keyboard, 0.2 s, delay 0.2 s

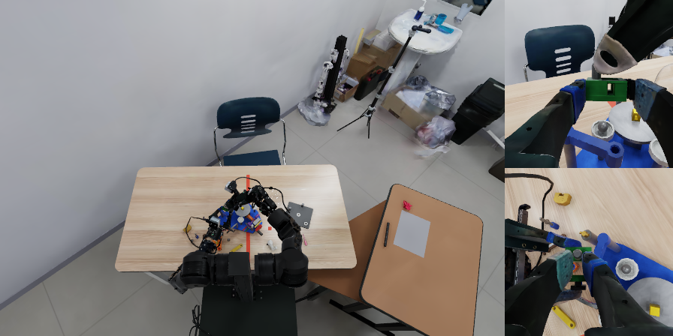R -137 1175 519, -76 65 2, 37 40 84, 7. L -136 1192 506, 39 -12 91, 92 -1 -39, 38. Camera 1359, -1 85 53, 100 1 0

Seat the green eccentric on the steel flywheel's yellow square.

R> a1 s1 x7 L> a7 f2 s11 z13
